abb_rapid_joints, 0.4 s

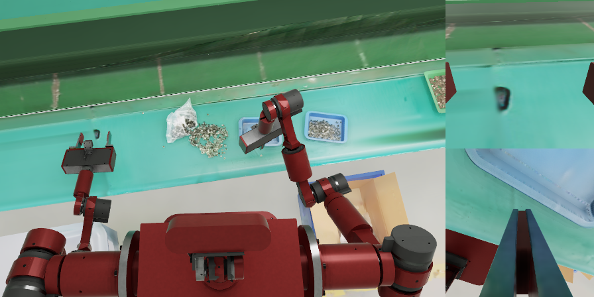R joints 137 -99 -106 -81 7 129 -6, 421 -150 68, 0 0 -100, 47 -88 0, 0. L joints -64 -91 104 -131 25 39 -18, 470 434 80, 93 2 -37, 2 -100 0, 92. Camera -13 -7 1289, 33 -1 -94, -3 -100 0
T_ROB_R: MoveAbsJ [137.4,-99.4,-106.0,-81.4,7.0,129.5,-5.9], vmax, fine, tool0;
T_ROB_R: g_MoveTo 0.0;
T_ROB_L: MoveAbsJ [-64.3,-90.7,104.4,-130.8,24.8,39.0,-18.4], vmax, fine, tool0;
T_ROB_L: g_MoveTo 91.6;

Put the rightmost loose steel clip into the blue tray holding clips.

T_ROB_R: MoveAbsJ [135.5,-98.6,-106.3,-82.5,7.2,128.7,-6.0], vmax, fine, tool0;
T_ROB_R: g_MoveTo 24.0;
